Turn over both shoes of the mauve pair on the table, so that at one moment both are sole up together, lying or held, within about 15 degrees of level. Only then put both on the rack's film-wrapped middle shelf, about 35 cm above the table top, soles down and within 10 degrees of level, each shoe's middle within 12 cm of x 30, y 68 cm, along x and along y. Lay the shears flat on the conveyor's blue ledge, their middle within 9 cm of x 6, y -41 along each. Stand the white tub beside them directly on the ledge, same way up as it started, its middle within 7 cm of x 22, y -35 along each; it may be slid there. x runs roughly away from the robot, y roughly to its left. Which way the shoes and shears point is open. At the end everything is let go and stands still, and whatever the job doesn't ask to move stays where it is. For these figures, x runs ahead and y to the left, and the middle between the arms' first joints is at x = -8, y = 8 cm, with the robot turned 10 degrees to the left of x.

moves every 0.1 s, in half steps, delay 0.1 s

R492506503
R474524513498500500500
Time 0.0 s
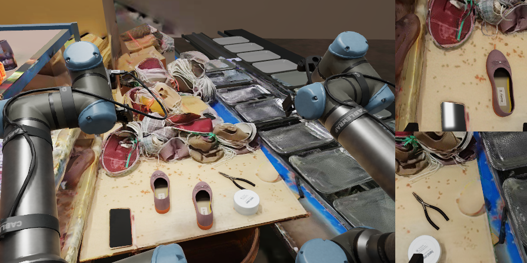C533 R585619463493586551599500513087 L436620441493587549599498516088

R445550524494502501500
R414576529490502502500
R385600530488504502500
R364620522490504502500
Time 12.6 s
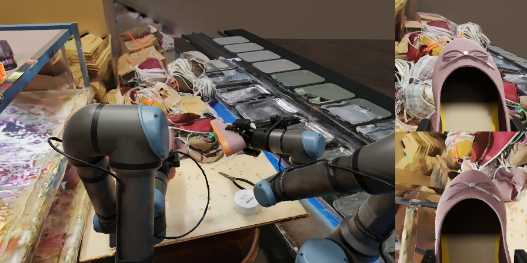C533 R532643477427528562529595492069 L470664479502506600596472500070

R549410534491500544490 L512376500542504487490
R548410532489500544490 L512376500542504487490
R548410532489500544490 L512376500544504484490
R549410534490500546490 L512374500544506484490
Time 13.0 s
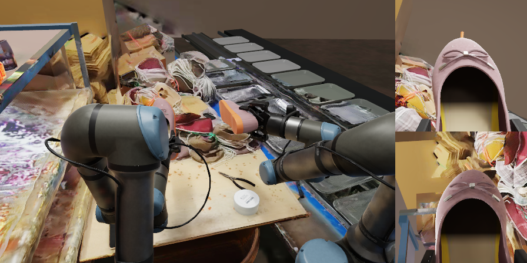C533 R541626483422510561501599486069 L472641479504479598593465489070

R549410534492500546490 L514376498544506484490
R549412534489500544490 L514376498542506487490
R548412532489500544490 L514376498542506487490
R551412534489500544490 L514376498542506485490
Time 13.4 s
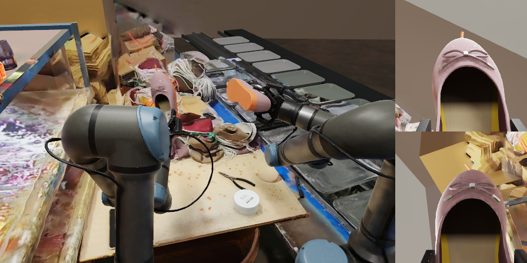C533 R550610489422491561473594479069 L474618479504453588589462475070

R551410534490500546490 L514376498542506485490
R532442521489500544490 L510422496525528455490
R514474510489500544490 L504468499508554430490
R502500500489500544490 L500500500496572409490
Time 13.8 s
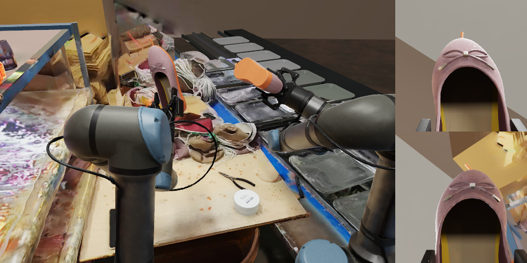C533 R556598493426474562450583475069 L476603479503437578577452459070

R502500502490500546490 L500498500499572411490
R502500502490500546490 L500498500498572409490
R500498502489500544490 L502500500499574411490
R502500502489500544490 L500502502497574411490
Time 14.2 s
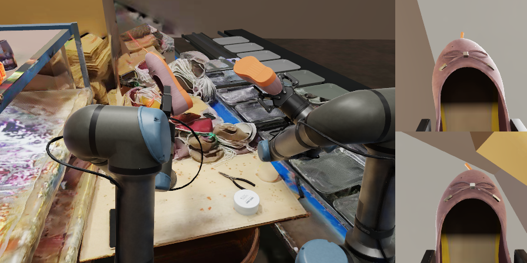C533 R556598493436458565428563470069 L476603478502437578513423437070

R502500500489500544490 L500502500497572411490
R502500502490500546490 L500500502496572409490
R502498502489500544490 L500500502496572409490
R502500502489500544490 L500500502497574411490
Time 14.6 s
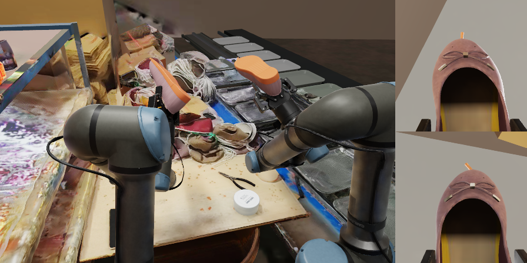C533 R557597493452444568412534467069 L476602478502437578435440453070

R502500502489500544490 L500502500497572411490
R500500500490500546490 L500500502499572411490
R502500502490500546490 L500502502498572409490
R502502500493500528490 L502500502498546443490
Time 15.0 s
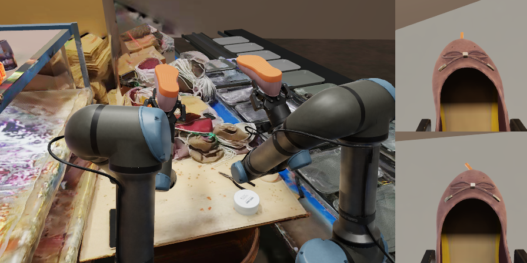C533 R557597493468438572407509465069 L475602478502437578402482489070

R500502502496500511490 L502502500498520476490
hold
hold
hold
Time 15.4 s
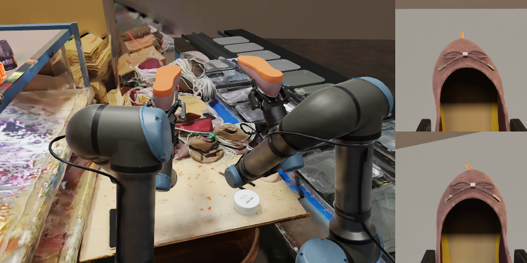C533 R557598494473438573406500465069 L476603478502437578400500503070

hold
R502498498514530465490 L500498500503470538490
R502498500527560430490 L500498500503440575490
R500498500537580406490 L500500500503418601490
R498502502535580407490 L498500500503418599490
R498502500535580407490 L498500500503418599490
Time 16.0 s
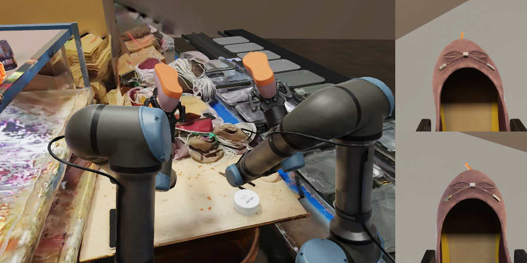C533 R557597493473437573410543503069 L476603478502437578416457468070

R500502500535582407490 L500500500503420599490
R500502500535582407490 L500500500503420599490
R500502500535582407490 L500500500503420601490
R500502500534580405490 L498500500503418601490
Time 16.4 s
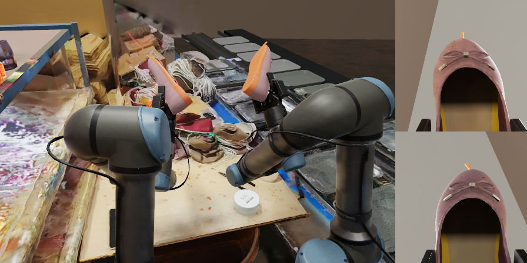C533 R557597493473437573464577553069 L476603478503437578482423438070

R502500500534580405490 L498500500503418601490
R502500500535580407490 L498500500503418599490
R500500500535582407490 L500500500503418599490
R500502500508548432490 L500500502485448564490
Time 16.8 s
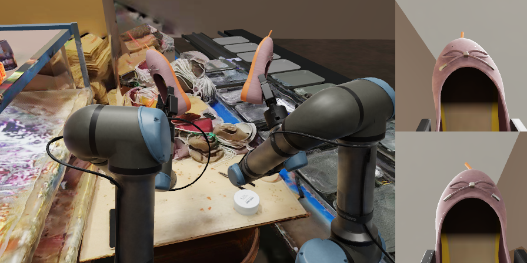C533 R557597494473437573550555567069 L475603478502437578569445453070

R498502500480514457490 L500502502467476530490
R500502500461492476490 L500502500454492502490
R500504500463494476490 L500502500456492504490
R500504500463494476490 L500502500456492504490
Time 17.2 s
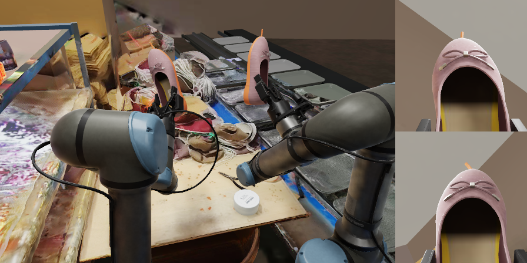C533 R557598494465454582565550556069 L476603479500455589581447473070

R500504498463494476490 L498502500456492504490
R502502498461494476490 L498502500456492504490
R502504498463494476490 L500502500456492502490
R500502498463494476490 L500502498456492502490
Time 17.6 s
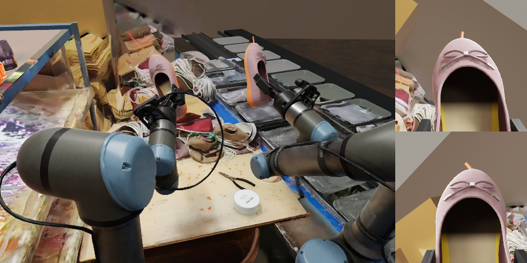C533 R557599494456485588572552545069 L475604479496486599583444496070

R500502500463494476490 L500500498456492504490
R500500498461494476490 L498500498456492504490
R502500500461494476490 L498500500456492504490
R500500498463494476490 L500500500456492502490
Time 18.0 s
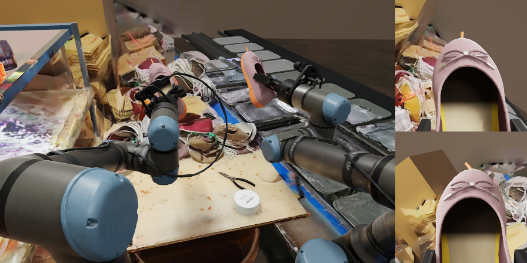C533 R557600494452511587578551536069 L475605479491511599584447513070

R502502498463494476490 L500500500456492504490
R500500498477496486490 L500498498474494500490
R502498500491498495490 L500496498490498502490
hold
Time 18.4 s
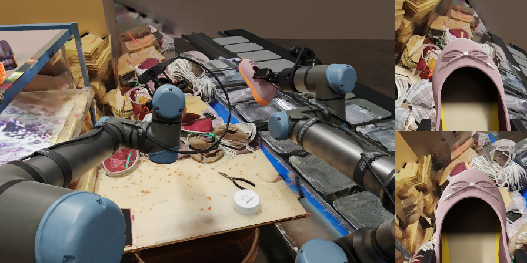C533 R557599494452533582583547530069 L475605479487533594583453529070

hold
R498504500
R500504500
hold
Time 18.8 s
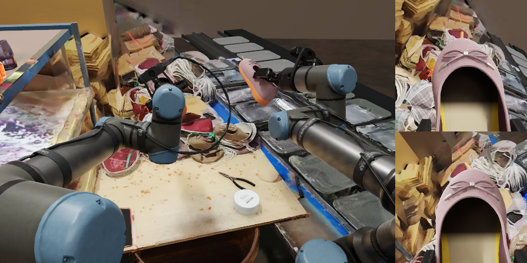C533 R557600494452532582583547530069 L475605479487533594584453528070

hold
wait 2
L484504503498496500490
L442514506492484501490
L381526504482468503490
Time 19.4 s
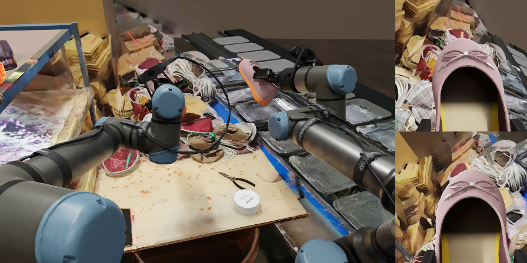C533 R557600494452533582583547530069 L473606479485534593583454530069

L325536496474454504490
L283538477469444507490
L260542448465436508490
L252540417461432507490
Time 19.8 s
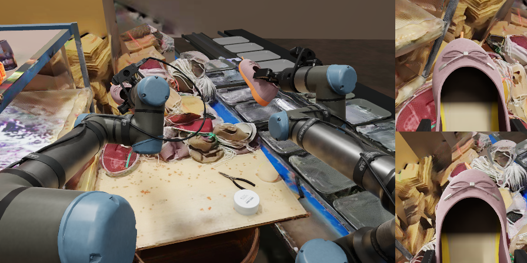C533 R557600494452533582583547530069 L441613477458547577571464560069

L264534389460432505490
L286526369460434505490
L320520361464440504490
L357512368470450503490
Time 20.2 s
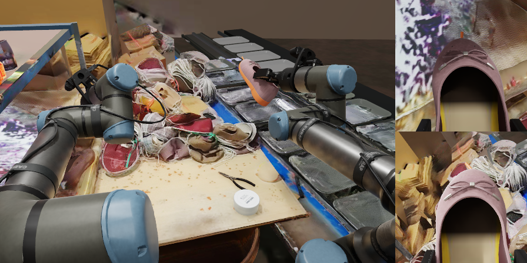C533 R557600494452533582583547530069 L399620456431561539539486591069

L398506392476462502490
L441500431486476500490
L476498470494488501490
L495496493
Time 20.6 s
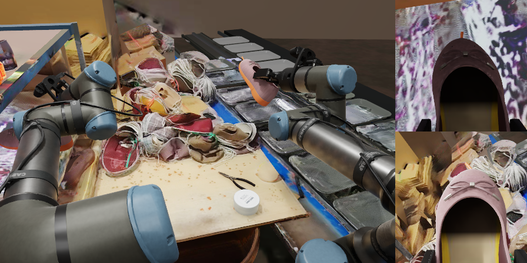C533 R557600494452533582583547530069 L382621438424564513517500599069

hold
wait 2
L500510500
L500524500
L500524500
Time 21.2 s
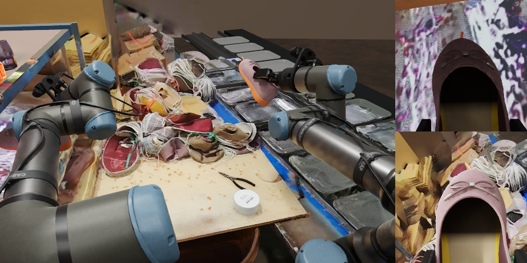C533 R557600494452533582583547530069 L381623438424563513517500599069

L500512500500500500519
L500504500500500500519
L500502500500500500519
L500502500500500498514
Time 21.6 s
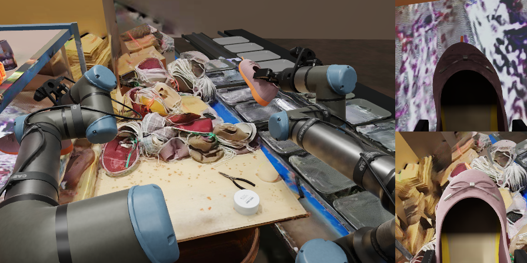C533 R557600494452533582583547530069 L381624438424563513517500599080

L535472494
L571440488
L595414484
L591414484500502502500
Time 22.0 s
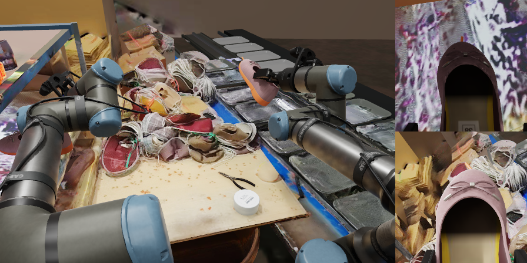C533 R557600494452533582583547530069 L392616436424564513517500599088

L578406491500506500500
L568400494500510498500
L551390499499514496500
L543386501499516496500
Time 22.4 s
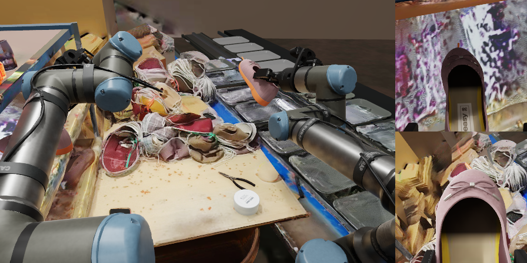C533 R557600494452533582583547530069 L403600435425565516521500598088

L535380504499518496500
L535380504497520496500
L533380504497520496500
L533380504497520496500
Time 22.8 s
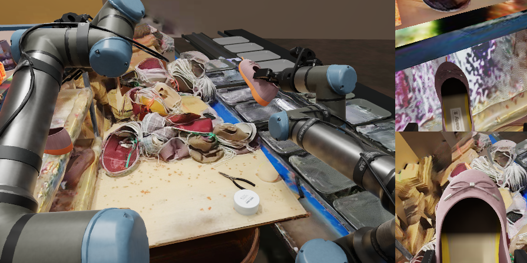C533 R557600494452533582583547530069 L410578435429566524532501595088

L533380504499518496500
L535380504499520496500
L535380504499520496500
L535380504499520496500
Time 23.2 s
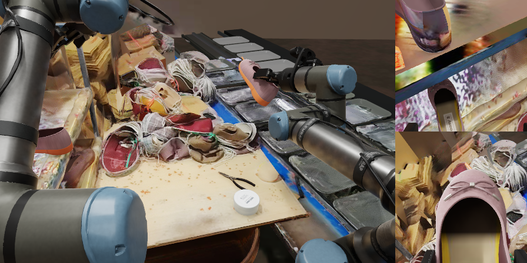C533 R557600494452533582583547530069 L417553436435569533545500589088

L521424504499512496500
L509470503
hold
hold
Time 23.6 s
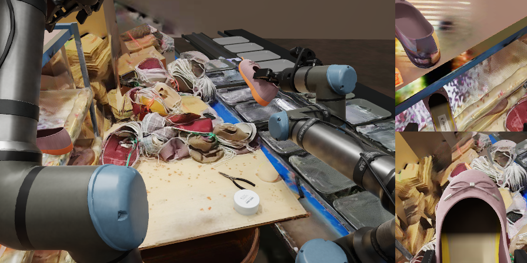C533 R557600494452533582583547530069 L420543437438570536550500587088

hold
R491498506500498498490
R463492519499492494490
R421482538500484490490
R375476554500476486490
R335476565501468482490
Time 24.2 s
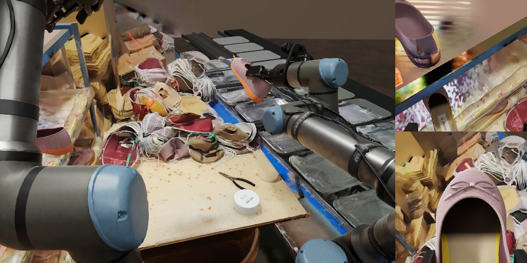C533 R548598498448535578583544535069 L420543437438570536550500587088

R294478566502460477490
R257484560504454475490
R222494546503450473490
R196508524505446473490
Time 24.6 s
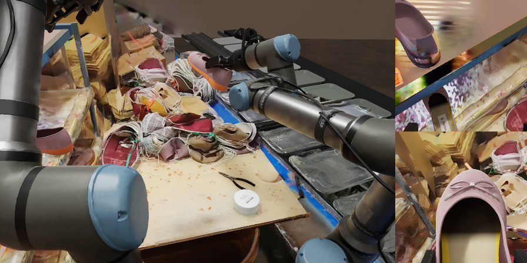C533 R509594510436542564577532556069 L420543437438570536550500587088

R179524497507444472490
R293522487505464483490
R291530467505464483490
R265542445507458483490
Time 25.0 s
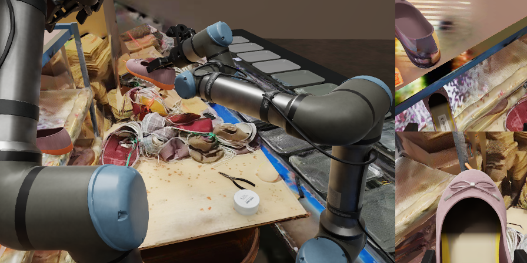C533 R460598510426551545560519577069 L420543437438570536550500587088

R292536449507462484490
R312546433508466486490
R298554411507462484490
R240574370511450482490
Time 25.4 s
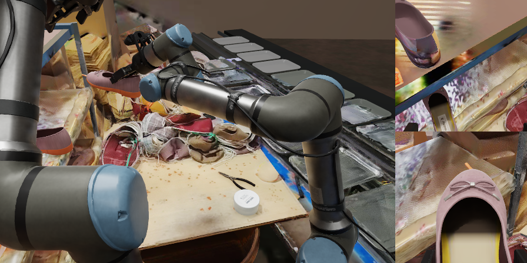C533 R416607496423558526538508592069 L420543437438570536550500587088

R285574373509456484490
R329564381508464488490
R376550406507474491490
R425532440505484495490
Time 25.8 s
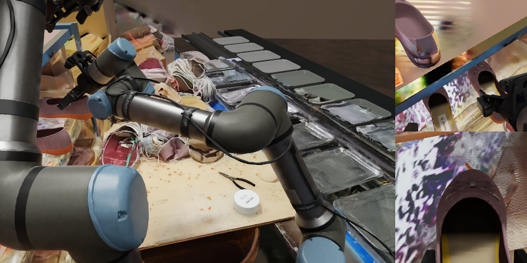C533 R384618477423563512517502599069 L420543437438570536550500587088

R469516473502494498490
R493504493
hold
hold
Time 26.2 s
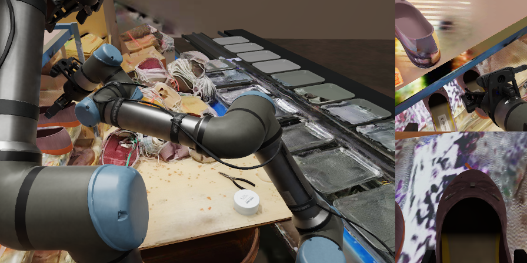C533 R378621472424564509512500599069 L420543437438570536550500587088

hold
R498510498
R498524498
R500524498
R500514500500500500518
R500502500500500500518
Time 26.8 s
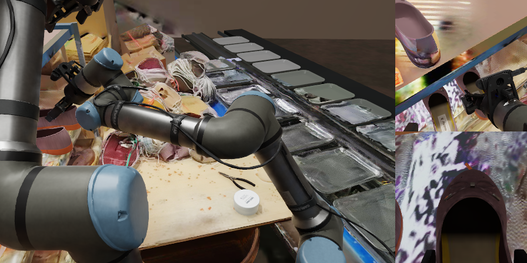C533 R378624472424564509512500599069 L420543437438570536550500587088

R500500500500500500518
R500500500500500500514
R538468495
R576438491
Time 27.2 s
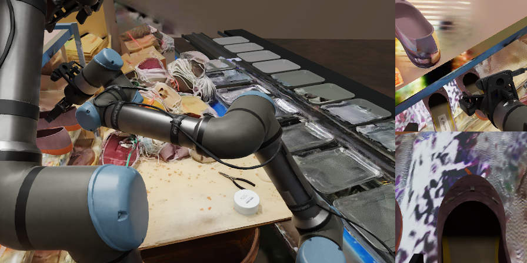C533 R378624472424564509512500599087 L420543437438570536550500587088

R605412488
R603410488
R603412488
R603414488
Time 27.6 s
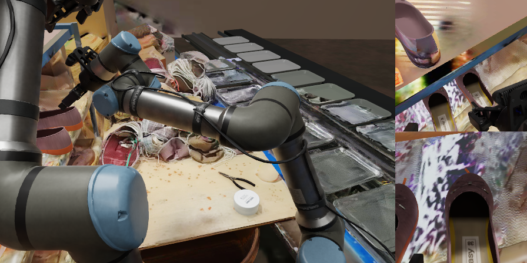C533 R398607469424564509512500599087 L420543437438570536550500587088

R566446493
R528476497
hold
hold
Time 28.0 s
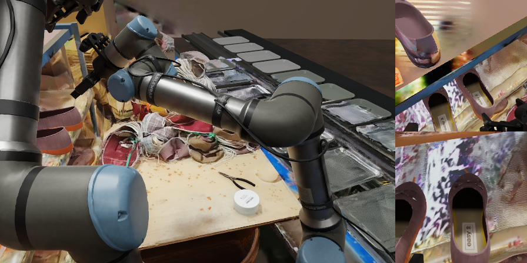C533 R406601468424564509512500599087 L420543437438570536550500587088

R513518516499502496500
R551570560500510488500
R610642617498520474500
R680708662495530462500
R637644612495522472500
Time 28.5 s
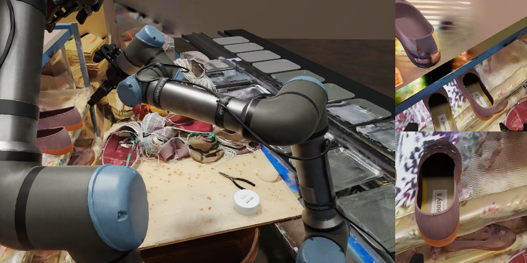C533 R423623486434574516522499597087 L420543437438570536550500587088

R682672611492524467500
R749712611489530457500
R722686596490526463500
R744680561488526464500
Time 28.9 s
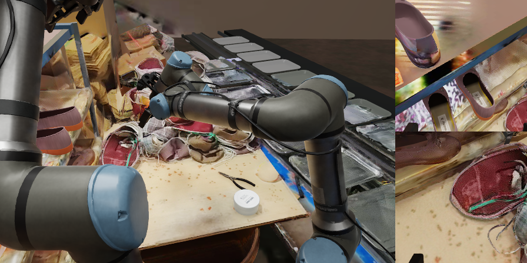C533 R456654504454587520537498593087 L420543437438570536550500587088

R792702533481528459500
R758674524484524464500
R743648486482520469500
R756648454478520469500
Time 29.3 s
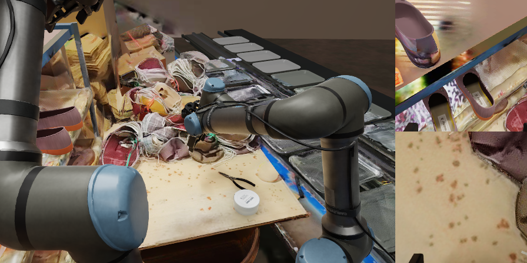C533 R501686510478596515550498587087 L420543437438570536550500587088

R724628457481520473500
R673592446482514479500
R648576442485512482500
R650574438485512482500
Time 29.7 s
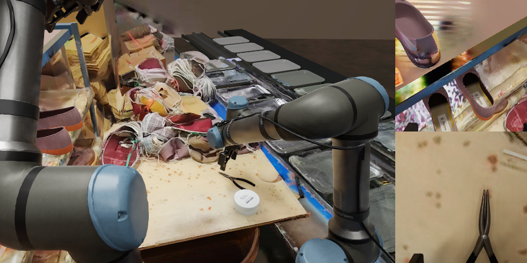C533 R545711499497600502560500580087 L420543437438570536550500587088

R562528471495506493500
R515504493
hold
hold
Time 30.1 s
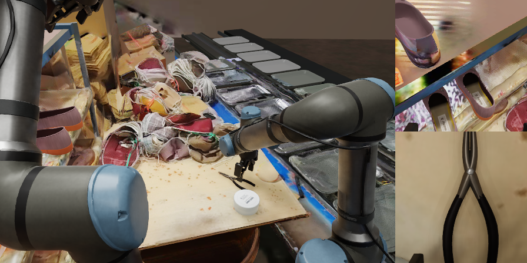C533 R553715496500600500562500579087 L420543437438570536550500587088

hold
R500510500
R498522500
R498534500
R498536498
R498536498
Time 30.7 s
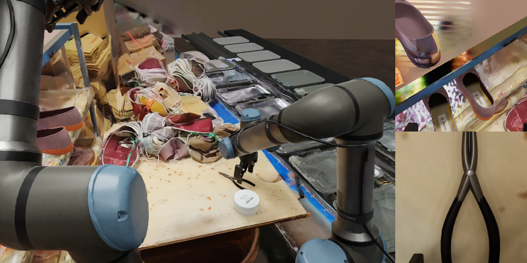C533 R553719496500600500562500579087 L420543437438570536550500587088

R497536496
R498536498
R498528498
R498516498498500500460
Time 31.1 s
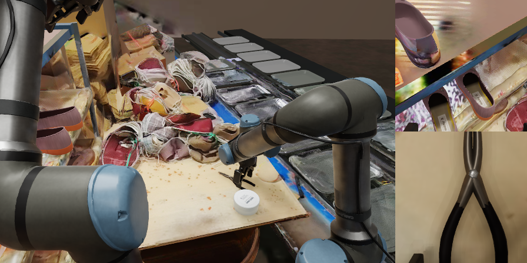C533 R552725496500600500562500579087 L420543437438570536550500587088

R500506498498500500460
R500504498500500500460
R500502500500500500460
R500452498500500500460
